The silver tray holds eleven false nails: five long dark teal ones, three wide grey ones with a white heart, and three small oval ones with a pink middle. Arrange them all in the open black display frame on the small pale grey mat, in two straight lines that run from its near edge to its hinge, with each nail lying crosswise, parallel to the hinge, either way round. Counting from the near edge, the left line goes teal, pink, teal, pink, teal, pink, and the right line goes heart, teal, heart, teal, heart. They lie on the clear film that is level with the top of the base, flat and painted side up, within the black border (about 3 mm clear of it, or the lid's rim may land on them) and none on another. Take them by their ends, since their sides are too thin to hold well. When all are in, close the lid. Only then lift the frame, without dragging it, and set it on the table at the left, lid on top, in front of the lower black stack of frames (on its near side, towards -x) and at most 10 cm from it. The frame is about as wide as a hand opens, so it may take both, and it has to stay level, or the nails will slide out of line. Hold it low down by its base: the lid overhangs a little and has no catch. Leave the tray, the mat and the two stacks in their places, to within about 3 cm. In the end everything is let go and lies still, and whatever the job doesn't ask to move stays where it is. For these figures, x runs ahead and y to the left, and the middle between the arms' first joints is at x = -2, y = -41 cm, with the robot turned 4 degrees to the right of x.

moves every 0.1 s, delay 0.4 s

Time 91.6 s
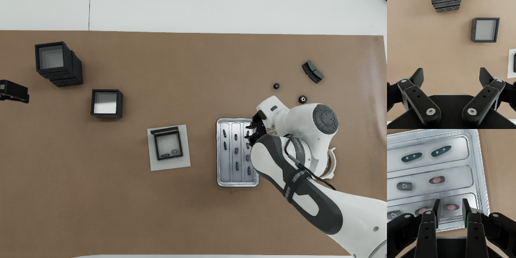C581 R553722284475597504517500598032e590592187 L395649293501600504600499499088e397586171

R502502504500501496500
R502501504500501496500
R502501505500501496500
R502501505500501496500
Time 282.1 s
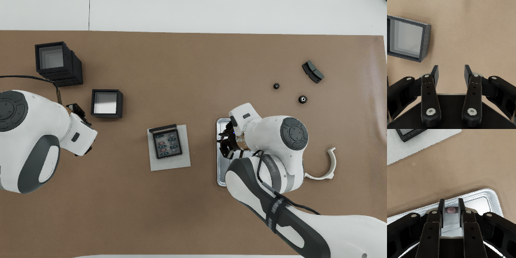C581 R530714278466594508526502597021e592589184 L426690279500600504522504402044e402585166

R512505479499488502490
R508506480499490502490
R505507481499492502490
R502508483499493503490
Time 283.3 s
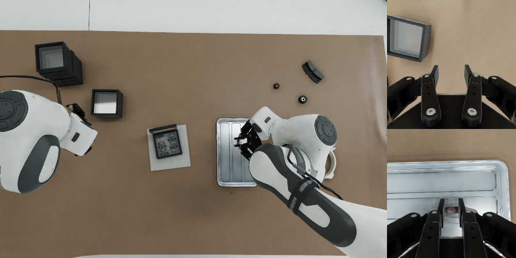C581 R542720275462592501504501600021e596589184 L426690279500600504522504402044e402585166

R497500492501497502490
R497500492501497502490
R497500492500498502490
R499500493
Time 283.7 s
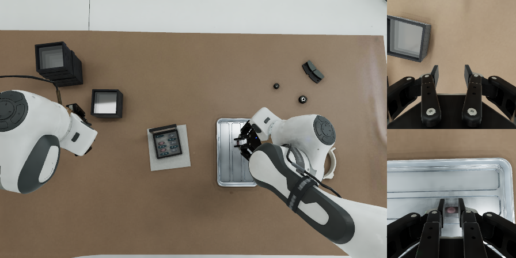C581 R542721275462592500503501600021e596590185 L426690279500600504522504402044e402585166

R500499495
R501498497
R501498498
R501497499
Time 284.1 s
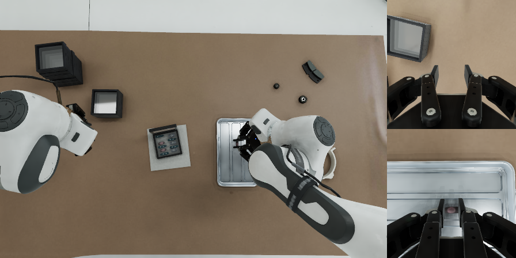C581 R541721273460592500501501600021e596590185 L426690279500600504522504402044e402585166

R501497499
R501497499
R501497499
R501498499
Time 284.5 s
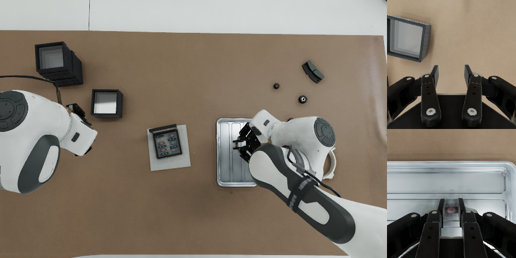C581 R541721273460592499501501600021e596590185 L426690279500600504522504402044e402585166

R501498499
hold
hold
hold
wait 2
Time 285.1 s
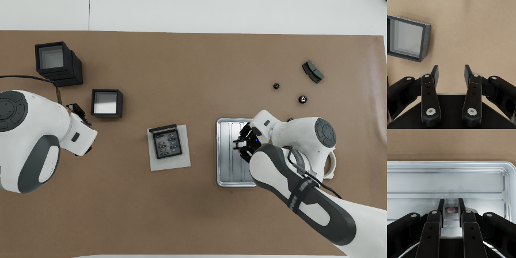C581 R542721273460592500501501600021e596589184 L426690279500600504522504402044e402585166

R500504500
R500507500
R500506500
R499508501
R499508502
R498508503
R498508503
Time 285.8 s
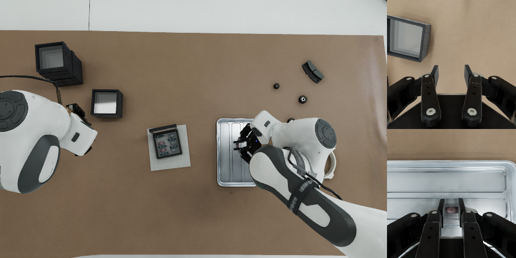C581 R542721272460592500501501600021e596589184 L426690279500600504522504402044e402585166

R497508504
R497508504
R497508504
R497508504
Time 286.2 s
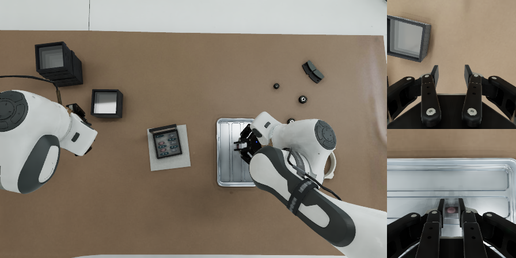C581 R542722272461592500501501600021e596589184 L426690279500600504522504402044e402585166

R497507504
R497507504
R496507504
R496506504
R496504504
R496501504
R496499504
R497499503
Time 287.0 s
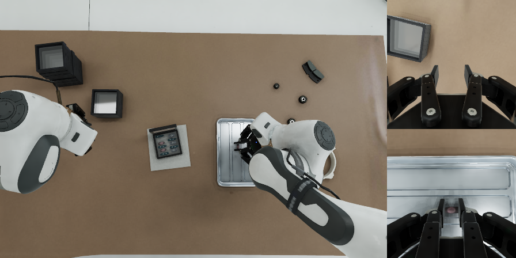C581 R542724272461592500502501600021e596590185 L426690279500600504522504402044e402585166

R499499502
hold
hold
hold
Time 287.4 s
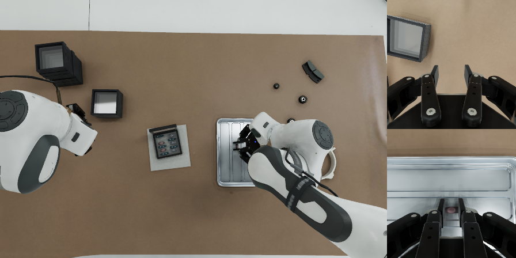C581 R541724272460592500501501600021e596590186 L426690279500600504522504402044e402585166

hold
R501499500500500500514
R501499500500500500507
R501498500500500500507
R501497499
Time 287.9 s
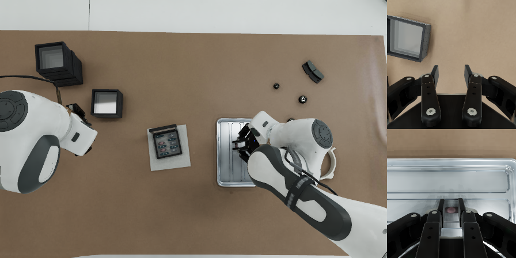C581 R541724273460592500501501600021e596591187 L426690279500600504522504402044e402585166

R501495499
R501492499
R500492498
R499491497500501499500
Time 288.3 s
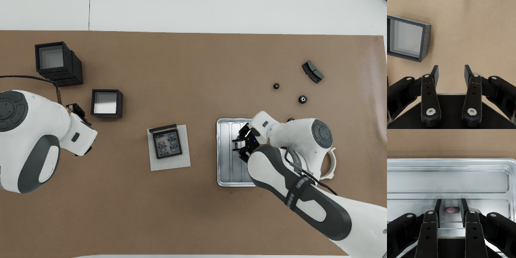C581 R541724273460592500501501600028e596591187 L426690279500600504522504402044e402585166

R496488495499504497500
R492485493499506496500
R487480491499509493510
R486476490499511490510
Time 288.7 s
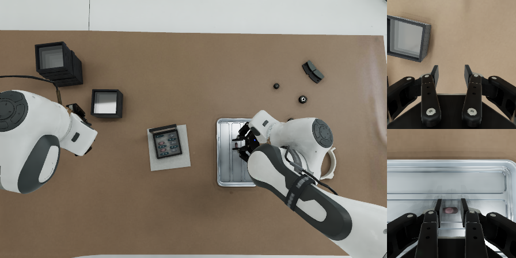C581 R541723274460592500501500600028e596590186 L426690279500600504522504402044e402585166

R482472490499515487509
R479469490499517486500
R474470492499520486500
R471471493498522487500
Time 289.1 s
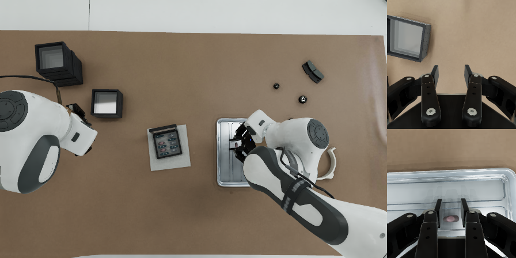C581 R536721273462592501507502600037e594590185 L426690279500600504522504403044e402585166

R469476495498524488500
R467480499497524489500
R466484502497525491500
R463489506497526492500
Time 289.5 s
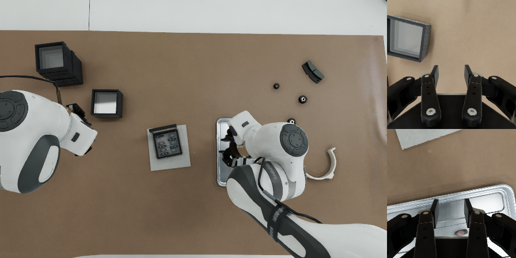C581 R526713271474596505525502597038e590588181 L426690279500600504522504403044e402585166

R461495510498526494500
R460501512499527496500
R460504513500527497500
R461505513501527498500
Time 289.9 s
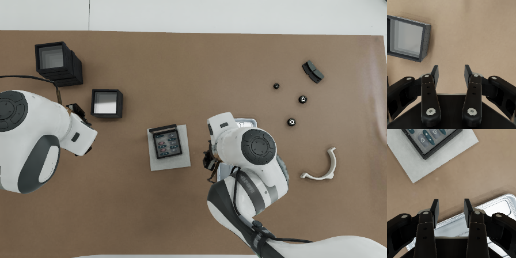C581 R513707269483598507548502588038e586589180 L426690279500600504522504403044e402585166

R464504513503527500500
R466502512505527501500
R469501511508526502500
R471500511511526504500
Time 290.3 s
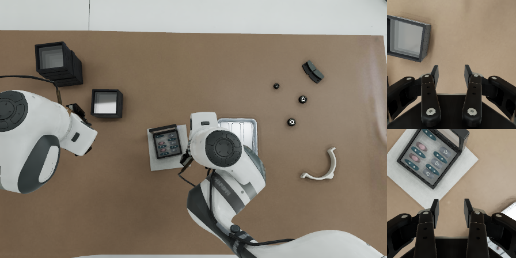C581 R500706271486598510570503572038e581592184 L426690279500600504522504403044e402585166

R474500509514525505500
R476500507515524505500
R480501505517522505500
R483501503519520506500
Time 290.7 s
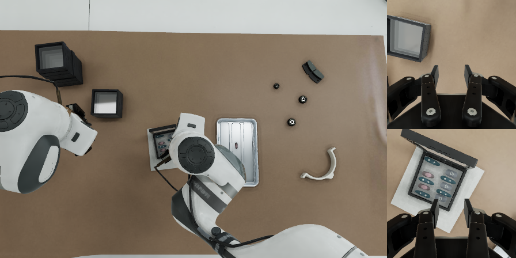C581 R490707273487597518586502551038e576595186 L426690279499600504522504403044e402585166

R486502501520517506500
R489503500521515506500
R491505500522511506500
R492506501522508506500
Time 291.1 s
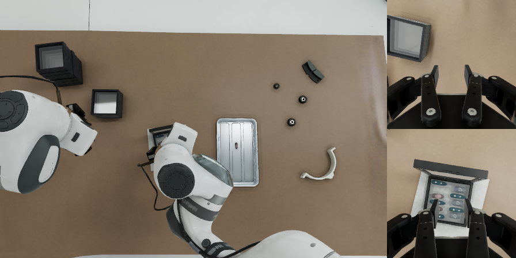C581 R482707275489592536595500530038e570596184 L426690279499600504522504403044e402585166

R493508502522504507500
R494510504522501507500
R495511505521498506500
R495511505518496506500
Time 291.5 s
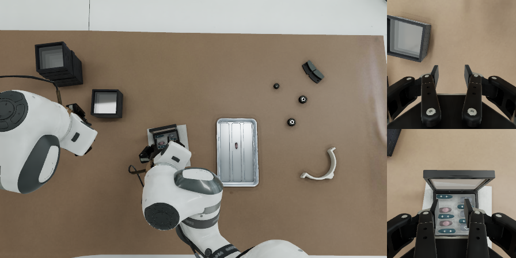C581 R478708276491581558598498518038e565597181 L426690279499600504522504403044e402585166

R496508504513496505500
R496506506512496505500
R496503507512496504500
R496502508511497504500
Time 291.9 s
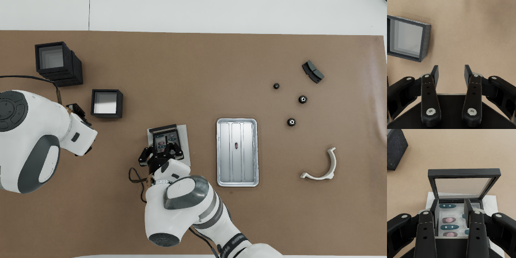C581 R476712277487565575598498518038e559600178 L426690279499600504522504403044e402585166

R495502507510497504500
R494502507510496504500
R494501506509496504500
R495501505507497504500
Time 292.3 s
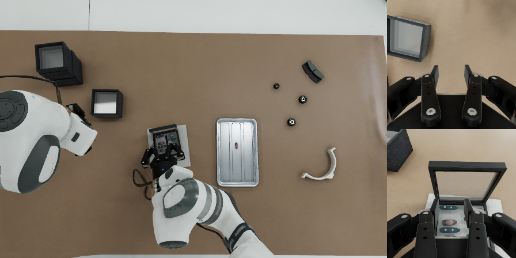C581 R476714278483557580598498522038e556601178 L426690279499600504522504403044e402585166

R495499503504498504500
R495498503503499503500
R495496502502499503500
R496496502502499503500
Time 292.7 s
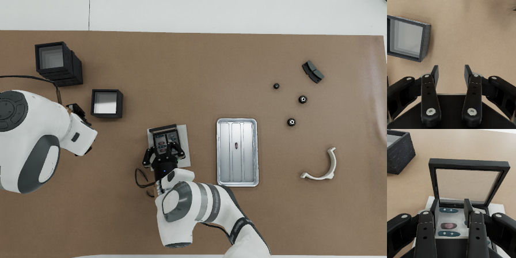C581 R476716280480550584597498525038e554603178 L426690279499600504522504403044e402585166

R497497502502499503500
R499499501
hold
hold
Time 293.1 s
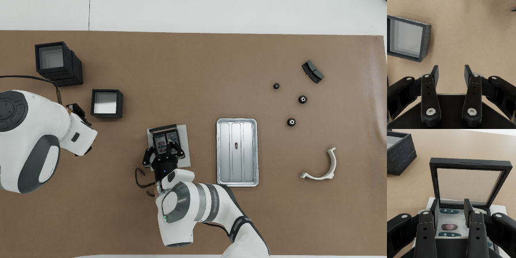C581 R475716280478549585597499525038e554603178 L426690279499600504522504403044e402585166

hold
hold
hold
hold
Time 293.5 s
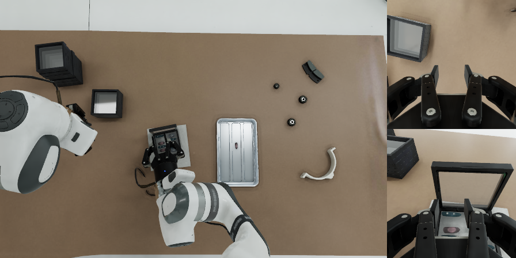C581 R475715280477547585597500526038e553603178 L426690279499600504522504403044e402585166

hold
R500500500
R500501501
hold
R500502502
R499503503
R499503503
R499503504
R499503504
R499503504
R499503504
R499503503
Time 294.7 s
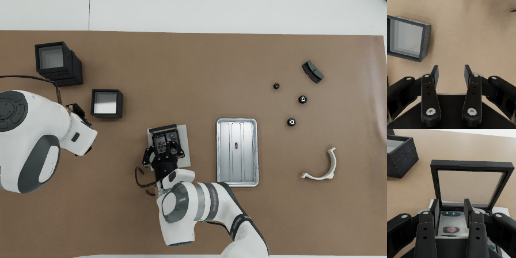C581 R475716281477547585597500526038e553604178 L426690279499600504522504403044e402585166

R499503503
R499502503
R499501503
R500501502e504500506
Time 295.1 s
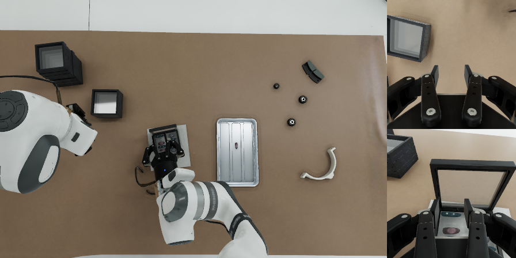C581 R475717281477547585597500526038e553604178 L426690279499600504522504403044e402585166

R500501502e504500506
R500501502
hold
hold
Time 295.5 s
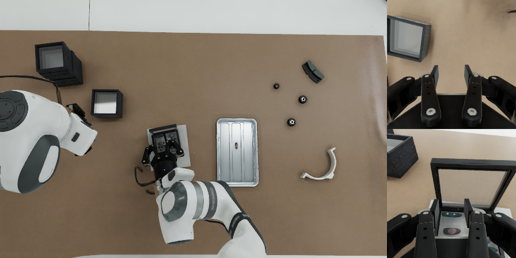C581 R474717281477547585597500526038e552605179 L426690279499600504522504403044e402585166

hold
hold
hold
hold
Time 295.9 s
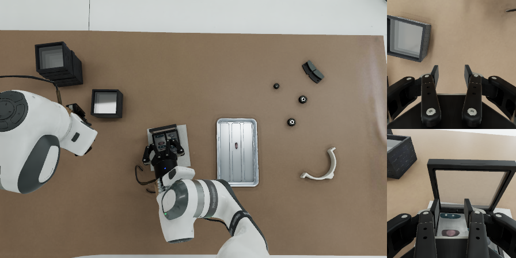C581 R475717282477547585597501525038e553605180 L426690279499600504522504403044e402585166

hold
hold
hold
hold
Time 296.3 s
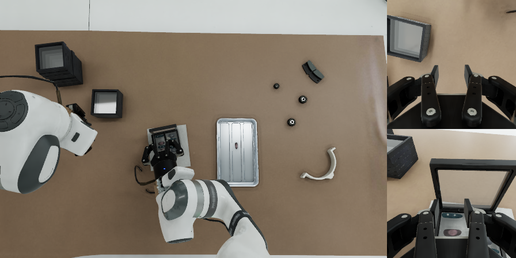C581 R474717282477547585597501526038e553605180 L426690279499600504522504403044e402585166

hold
R500501499
hold
R500502499
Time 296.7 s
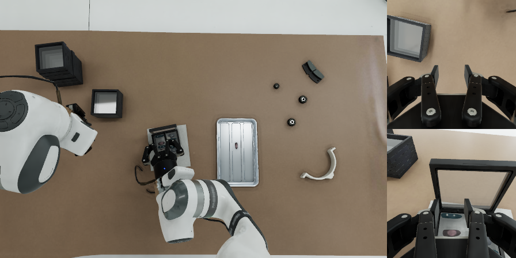C581 R474717282477547585597500526038e553605180 L426690279499600504522504403044e402585166

R501504500
R501505500
R501506500
R500506500
R500506500
R500506501
R499506501
R499505501
R498505501e501503506
R498504502e502502506
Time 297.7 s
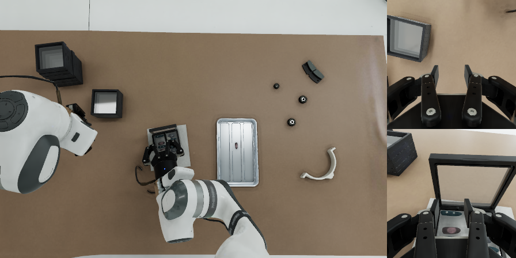C581 R475719282477548585597499526038e553606180 L426690279499600504522504403044e402585166

R499504502
R499503502
R499502502
R498502501
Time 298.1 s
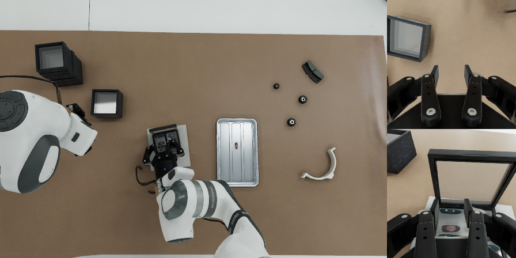C581 R474720282478547585597499526038e553606181 L426690279499600504522504403044e402585166

R498502500
R498502500
R499502501
hold
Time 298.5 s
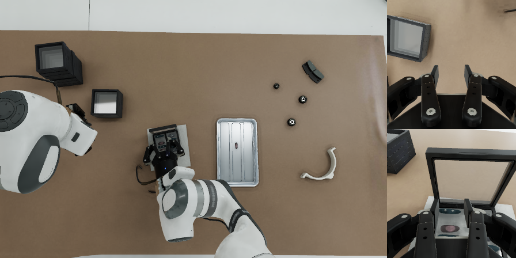C581 R475720282478548585597500526038e553606182 L426690279499600504522504403044e402585166

hold
hold
hold
hold
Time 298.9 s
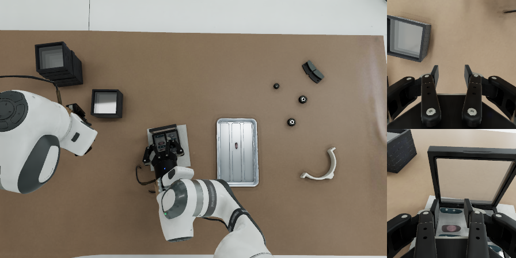C581 R474720282477547585597499526038e553606182 L426690279499600504522504403044e402585166

R501500500500500500485
R501500500500500500485
R501500499500500500485
R501501499499500500494
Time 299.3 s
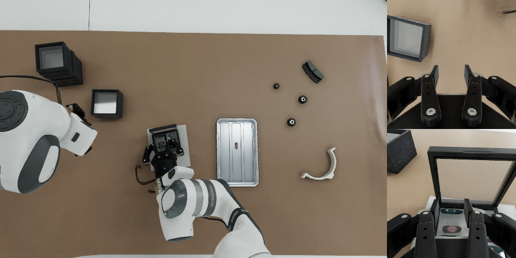C581 R474720282477547585597500526038e553607182 L426690279499600504522504403044e402585166

R501501499499500500494
R501501499499500500494
hold
hold
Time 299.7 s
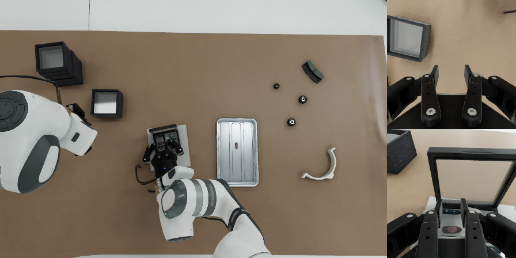C581 R474720282477547585597500526028e553607182 L426690279499600504522504403044e402585166

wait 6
R500500499500500500472
R500499498
R501497498
R501495497
R501493496
R502491495
R502490493500499500490
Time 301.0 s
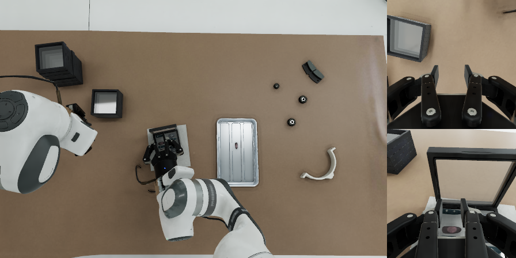C581 R474720282477547585597501526028e553606182 L426690279499600504522504403044e402585166

R504489492
R505488491
R506488490501498499490
R507488490
R507488490
R507489491e512488497
R506489492e512489498
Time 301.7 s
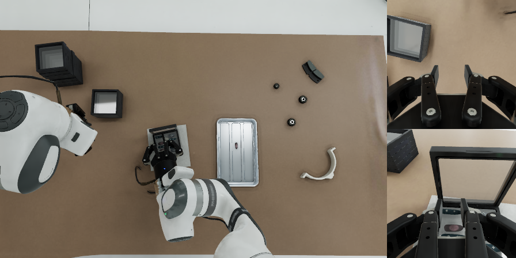C581 R474720281476548584596501527028e553606182 L426690279499600504522504403044e402585166

R505489493
R506490494
R506490495
R506490495503499499490
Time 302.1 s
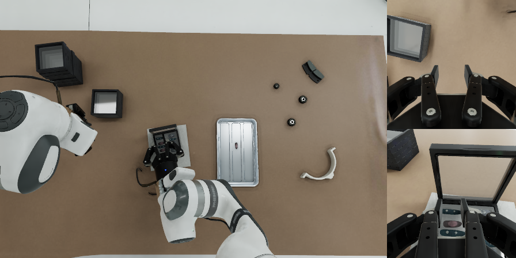C581 R474720280475549584596501528028e554605182 L426690279499600504522504403044e402585166

R505490496
R504490498
R502492500
R500496501
